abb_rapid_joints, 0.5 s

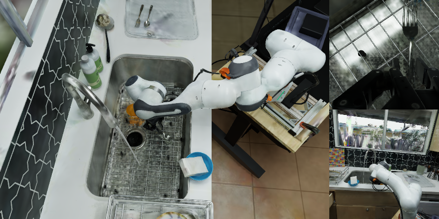R joints 9 72 -56 -83 73 95 18, 568 -253 49, -8 42 -90, 99 14 -3, 30. Camera 925 188 1346, -31 -34 -89, -74 67 0
MoveAbsJ [8.9,71.9,-55.9,-83.2,72.9,95.0,17.5], vmax, fine, tool0;
g_MoveTo 30.1;

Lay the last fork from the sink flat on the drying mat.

MoveAbsJ [7.2,72.6,-54.9,-81.1,73.6,95.8,17.1], vmax, fine, tool0;
g_MoveTo 0.0;
